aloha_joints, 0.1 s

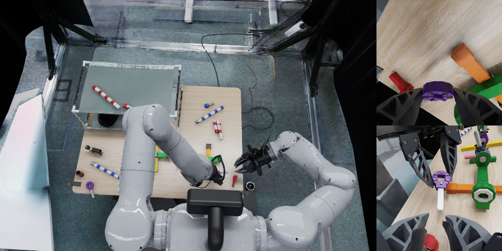R joints -38 -41 -7 -64 53 -25 72, 290 -152 75, -34 81 -47, 93 24 -26, 23. L joints -10 -91 60 -112 44 10 -24, 268 -55 67, 18 -35 -92, 72 69 -13, 34. Camera -23 53 1304, 38 2 -92, 5 -100 0
[-0.179, -1.586, 1.042, -1.953, 0.763, 0.175, -0.417, 0.43, -0.661, -0.710, -0.123, -1.113, 0.918, -0.430, 1.255, 0.29]

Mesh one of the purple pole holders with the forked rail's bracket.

[-0.179, -1.586, 1.042, -1.953, 0.763, 0.175, -0.417, 0.26, -0.653, -0.703, -0.117, -1.103, 0.928, -0.433, 1.271, 0.29]
